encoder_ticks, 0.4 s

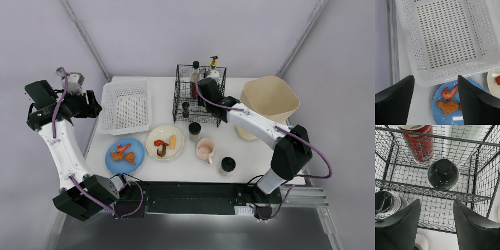R joints 40 97 79 -17 31 20, 409 -63 212, 88 6 -48, 7 -100 0, 42. L joints 35 67 75 -50 32 25, 285 412 290, 83 -6 -56, -7 -100 0, 56. Camera -123 10 837, 51 2 -86, 2 -100 -1
2502,3156,2946,1858,2396,2271,42,2449,2805,2905,1477,2417,2327,56

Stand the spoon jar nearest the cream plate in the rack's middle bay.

2546,2898,2627,2019,2077,2069,42,2449,2805,2905,1477,2417,2327,56
